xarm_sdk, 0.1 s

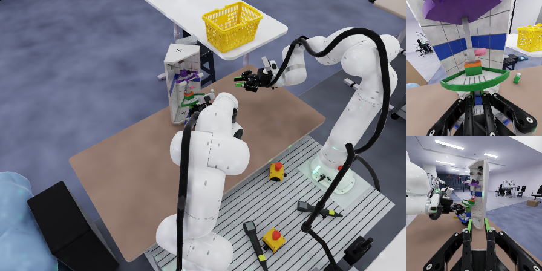R 527 -236 198, 48 88 2, 88 -47 8, 35. L 577 6 132, 96 -1 -28, -1 -100 0, 18. Camera -274 578 1171, 50 -38 -78, -60 -80 0
right.set_servo_cartesian([526.8, -235.5, 198.0, 77.1, -85.1, 164.5])
right.set_gripper_position(339)
left.set_servo_cartesian([576.6, 6.0, 131.9, 179.7, -74.0, -0.4])
left.set_gripper_position(177)

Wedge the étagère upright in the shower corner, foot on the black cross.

right.set_servo_cartesian([526.9, -235.6, 198.1, 76.9, -85.1, 164.7])
right.set_gripper_position(348)
left.set_servo_cartesian([579.3, 5.1, 140.2, 179.0, -75.0, 0.3])
left.set_gripper_position(0)
